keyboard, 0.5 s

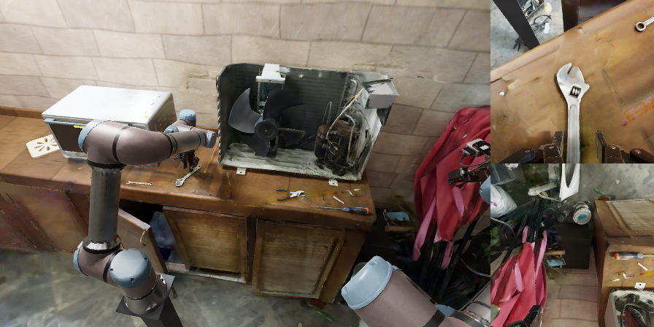R 692 647 592, 11 87 48, -98 2 18, 88. L -300 1022 1042, -11 98 -14, -79 0 61, 39. Camera 1069, 0 69 73, 100 0 0

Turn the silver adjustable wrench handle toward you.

L> a1 f3 s4
